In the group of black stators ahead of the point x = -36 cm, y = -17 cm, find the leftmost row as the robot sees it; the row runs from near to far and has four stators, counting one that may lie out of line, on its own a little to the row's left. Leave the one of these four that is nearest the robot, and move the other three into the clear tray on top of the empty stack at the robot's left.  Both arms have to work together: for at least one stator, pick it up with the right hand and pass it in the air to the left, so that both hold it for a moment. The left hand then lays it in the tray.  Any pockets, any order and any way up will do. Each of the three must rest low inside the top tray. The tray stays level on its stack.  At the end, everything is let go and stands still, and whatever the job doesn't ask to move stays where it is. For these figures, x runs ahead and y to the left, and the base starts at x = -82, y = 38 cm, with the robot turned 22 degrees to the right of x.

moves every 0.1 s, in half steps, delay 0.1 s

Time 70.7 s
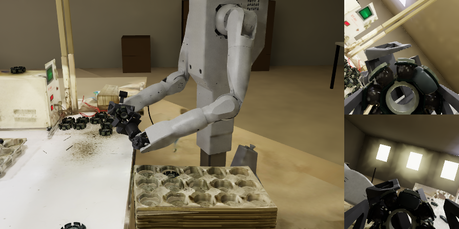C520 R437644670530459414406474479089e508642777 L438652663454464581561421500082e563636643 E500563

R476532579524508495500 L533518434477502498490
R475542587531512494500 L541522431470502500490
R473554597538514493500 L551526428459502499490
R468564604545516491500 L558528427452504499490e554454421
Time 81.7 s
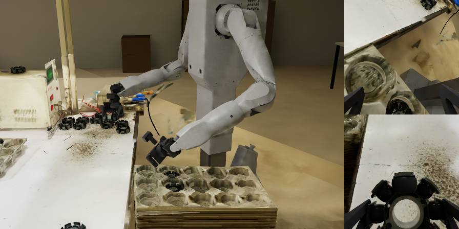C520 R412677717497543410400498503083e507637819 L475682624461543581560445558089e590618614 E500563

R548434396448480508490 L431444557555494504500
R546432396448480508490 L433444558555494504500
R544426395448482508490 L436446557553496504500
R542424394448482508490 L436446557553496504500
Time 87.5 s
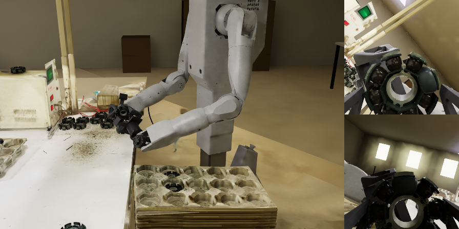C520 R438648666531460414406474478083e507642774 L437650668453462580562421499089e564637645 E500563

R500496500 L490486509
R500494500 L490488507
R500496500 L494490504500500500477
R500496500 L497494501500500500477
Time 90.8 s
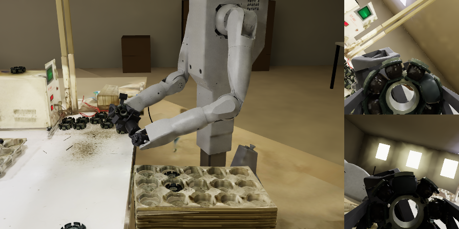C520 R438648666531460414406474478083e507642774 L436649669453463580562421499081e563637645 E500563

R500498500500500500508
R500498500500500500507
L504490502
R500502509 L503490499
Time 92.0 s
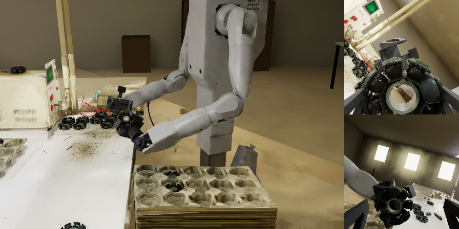C520 R433642688530458414406473480089e508643787 L443655654454476586560420510081e567632635 E500563

R499502537e495494541 L565530396452504499490
R501504518e491492531 L573532394447504496490
R504506506 L574530391444504497490
R501504503 L577532390444504499490
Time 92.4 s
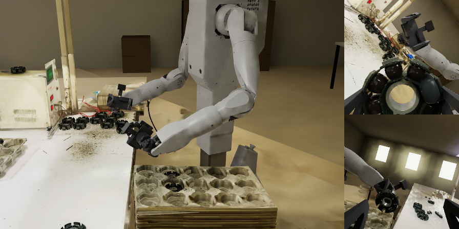C520 R433643693531459414406474479089e507643793 L455663638457504590559425531081e575625622 E500563

L578538392444504497490
L579538395445504496490
Re493494512 L580538397445504496490
Re491492516 L579534395444504497490
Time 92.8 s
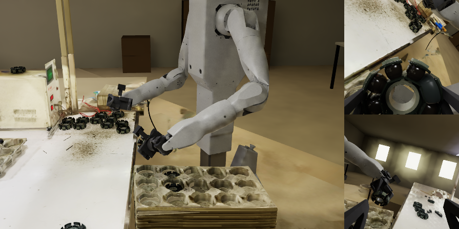C520 R432642693530458414406474480089e507642794 L472674616461544581559444558081e588613609 E500563

R502504501 L580534393444506497490
R496500505 L582536394445506496490
R494496504 L581536396445504496490
L577536398447504496490
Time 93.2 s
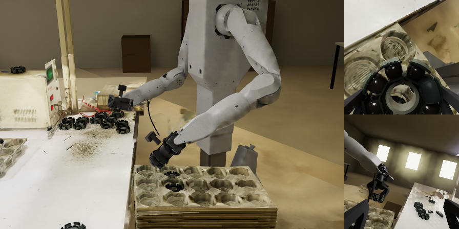C520 R434643692531459414406474479089e507642795 L487683595465572559560469574081e598602602 E500563

L578538401449506497490
L566542413455504498490
L559544425462504497490e529482498
L541544446470504498490e517500505
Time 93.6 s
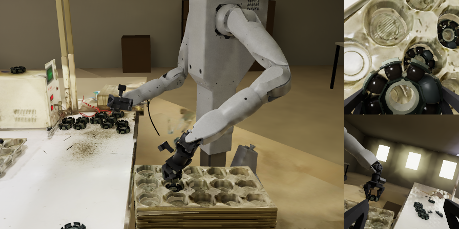C520 R433643692531459414406474479089e506642796 L500692578469589535563491577081e606596599 E500563

Re493494510 L531544459478502499490
Re493494510 L516540479489502500490
L507534490493500501490
L497518492
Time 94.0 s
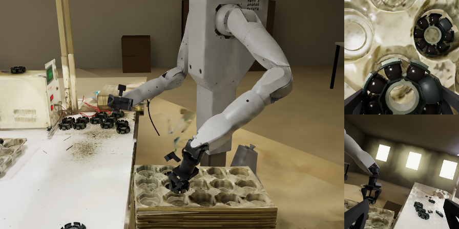C520 R433643693531459414406474478089e505642797 L506701574471592527563497578081e607598600 E500563

L494506493
L498502490
L497496488
L497492488
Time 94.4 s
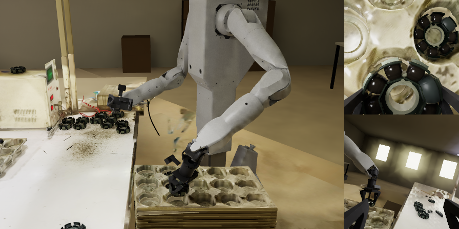C520 R433643693531459414406474478089e505642797 L505704574471592527563498578081e606599601 E500563

L496490489
L495490491
L496490489
L496490489
L497492492
L498492490
L498492490
L498492490
L498492490
L498492490
L499494493
L501494494
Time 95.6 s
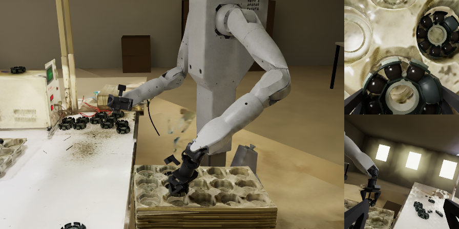C520 R433643693531459414406474478089e505642797 L504703574470592526563499577081e606599601 E500563

L502494496
L502494496
L502494496
L501496498
L501496498
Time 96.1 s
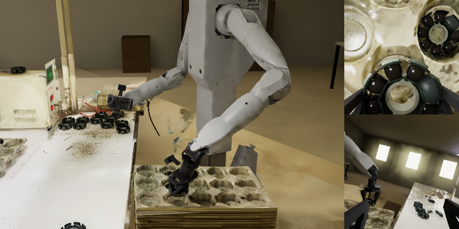C520 R433643693531459414406474479089e505642797 L504703573470592526563499577081e606599601 E500563

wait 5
L500502500
L500508500
L500512500
L499514502
L498516505
L497512507
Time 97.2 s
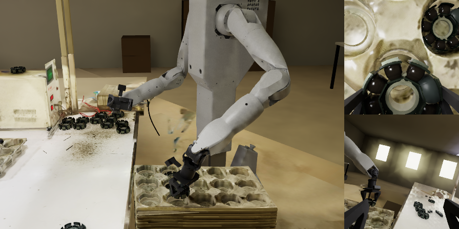C520 R433643693531459414406474479089e505642797 L505705572470592525563500578081e605600601 E500563

L498512505
L498512504
L497512503
L496512505
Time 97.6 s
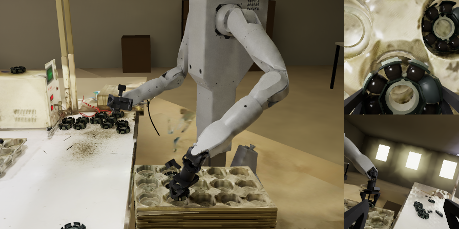C520 R433643693531459414406474479089e505642797 L505707572470592525563500577081e604602602 E500563

L496514505
L497512507
L497514507
L497514507
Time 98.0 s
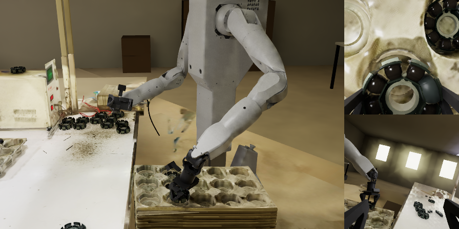C520 R433643693531459414406474479089e505642797 L505710572470592525563500577081e603603603 E500563

L496512505
L496512505
L496514505
L495512507
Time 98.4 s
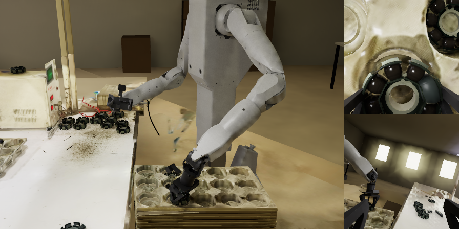C520 R433643693531459414406474479089e505642797 L506713571470592525563500578081e602605604 E500563

L497512507
L498514505
L496512505
L495512507
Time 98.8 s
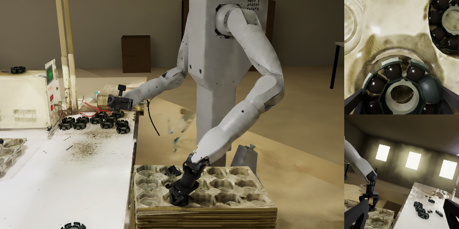C520 R433643693531459414406474479089e505642797 L506715571470592525563500578081e601606605 E500563

L495512507
L496512505
L497514507
L497514507
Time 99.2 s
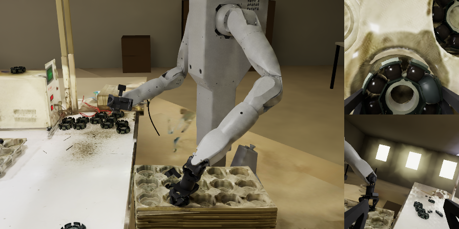C520 R433643693531459414406474479089e505642797 L506718571470592525563500578081e599608606 E500563

L497512507
L495512507
L496514505
L496508505
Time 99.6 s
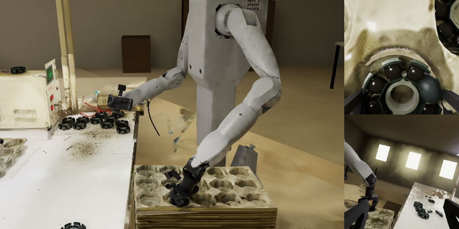C520 R433643693531459414406474479089e505642797 L506720571470592525563500578081e598609607 E500563

L497508507
L497510507
L496508505
L500500500
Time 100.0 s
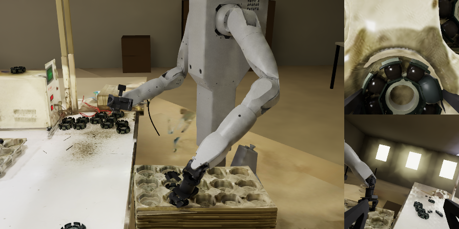C520 R433643693531459414406474479089e505642797 L505721571469592525563500577081e597610607 E500563

L500500500
hold
L501502503
L500502504
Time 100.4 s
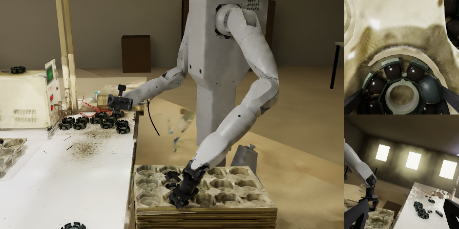C520 R433643693531459414406474479089e505642797 L505721570469592525563500578081e597610607 E500563

L499502506500500500514
L499500506500500500510
L502500505500500500508
L503502503
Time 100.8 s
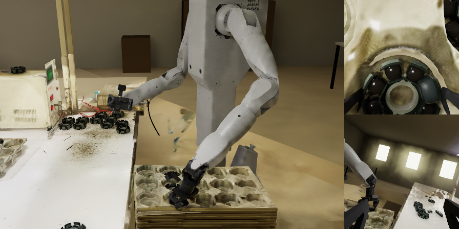C520 R433643693531459414406474479089e505642797 L505721571469592525563500577088e597610607 E500563

L505498504
L504494506
L504478506
L508464501
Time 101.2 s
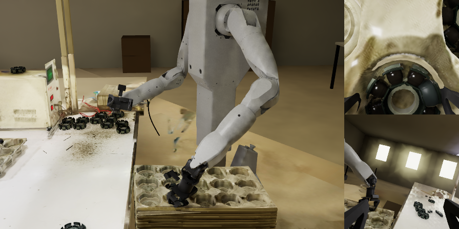C520 R433643693531459414406474479089e505642797 L503719572468591525564501577089e598608606 E500563

L512444499
L512432497
L513428499
L513428499
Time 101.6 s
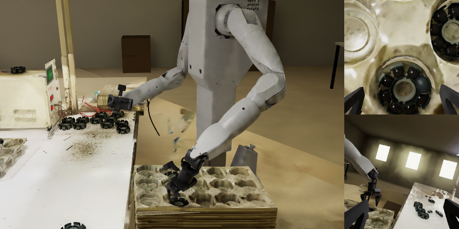C520 R433643693531459414406474479089e505642797 L502705571467591525563502578089e604602602 E500563

L514440502
L514452502
L514470504
L513482506
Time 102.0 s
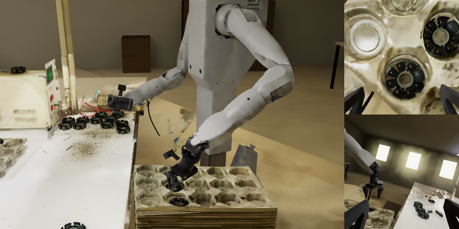C520 R433643693531459414406474479089e505642797 L503694570467591524563502577089e608595599 E500563

L511496505
L509502504
L508504506
L508506506
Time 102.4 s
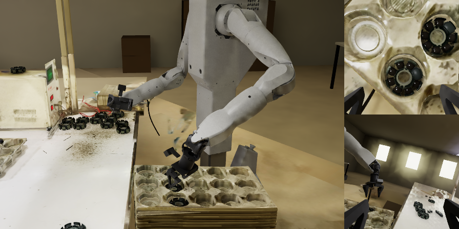C520 R433643693531459414406474479089e505642797 L503693571467591524563502577089e609593598 E500563

L507504503
L507504503
L507504505
L507504505
L507504503
L507504503
L507504503
L505502504
L503502503
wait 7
L501496498
L502496501
hold
hold
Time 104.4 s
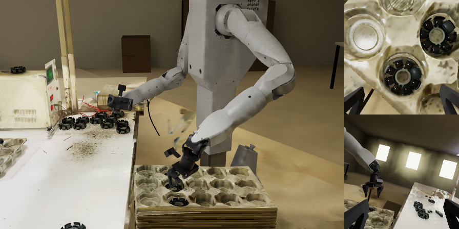C520 R433643693531459414406474479089e505642797 L504694571468592525563501578089e609593598 E500563

hold
hold
hold
hold
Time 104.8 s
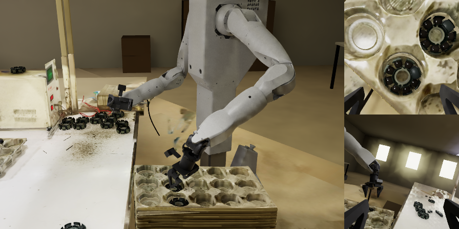C520 R433643693531459414406474479089e505642797 L504694571468592525563501578089e609593598 E500563

hold
hold
hold
hold
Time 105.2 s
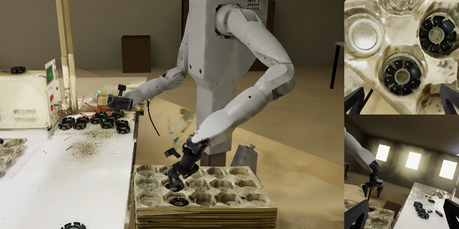C520 R433643693531459414406474479089e505642797 L504694571468592525563501578089e609593598 E500563

hold
hold
hold
hold
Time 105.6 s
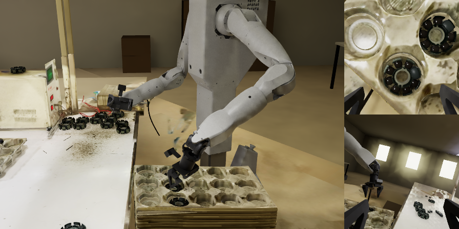C520 R433643693531459414406474479089e505642797 L504694571468591525563501578089e609593598 E500563

done
